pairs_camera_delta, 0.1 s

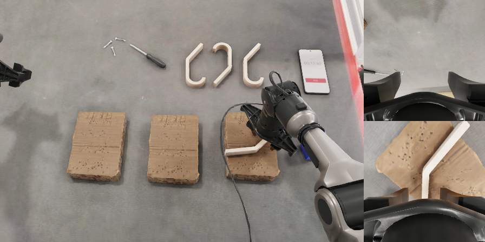R 213 46 876, 3 45 89, -70 -63 34, 50. L -429 -128 864, 19 -10 98, -95 -27 15, 85. Camera 868, 0 -47 -88

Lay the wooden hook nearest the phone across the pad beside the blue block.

R: position x=+0 y=+7 z=+19 rotation rx=+0.7 ry=-0.2 rz=+0.6 grip=-4 | L: position x=+0 y=+0 z=+0 grip=+1
